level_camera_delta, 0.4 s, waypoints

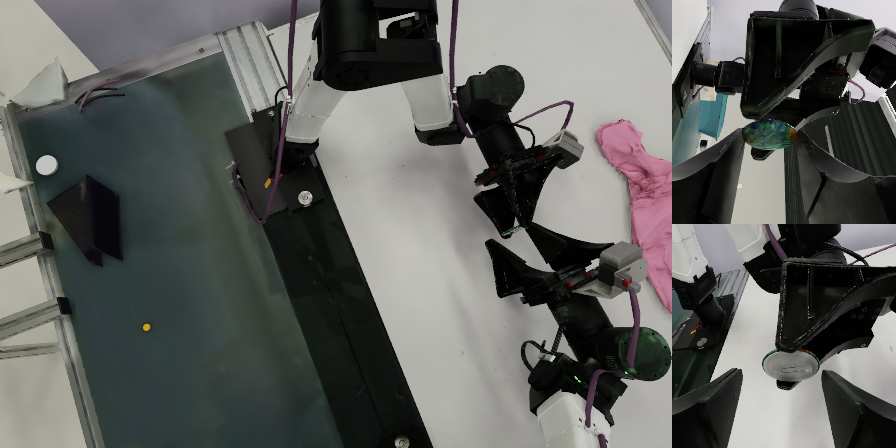R 255 641 116, -42 1 91, 88 25 40, 65. L 257 642 139, 37 -1 -93, 24 -97 10, 43. Camera 814, 0 98 21, 100 0 0

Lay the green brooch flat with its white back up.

R505496506501503500499 L500499500500500500491
